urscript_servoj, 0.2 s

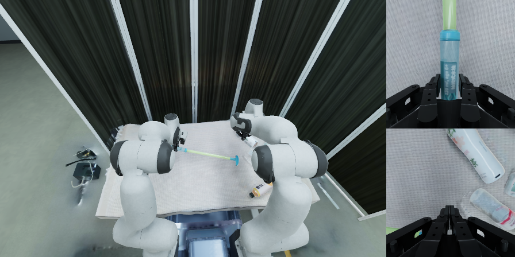R joints 7 15 -10 -117 3 132 -47, 589 -271 171, 0 0 -100, -3 -100 0, 1. L joints -6 21 1 -124 0 145 52, 563 197 86, 0 0 -100, -98 22 0, 28. Camera -109 43 1116, 64 3 -77, 2 -100 -2
servoj([0.1263, 0.2670, -0.1683, -2.0421, 0.0578, 2.3026, -0.8284]) # right
rq_move(251) # right
servoj([-0.1077, 0.3595, 0.0135, -2.1676, -0.0060, 2.5287, 0.9151]) # left
rq_move(170) # left

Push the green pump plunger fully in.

servoj([0.1214, 0.3049, -0.1621, -2.0574, 0.0673, 2.3563, -0.8357]) # right
rq_move(254) # right
servoj([-0.0954, 0.3821, 0.0327, -2.0831, -0.0232, 2.4587, 0.8722]) # left
rq_move(254) # left
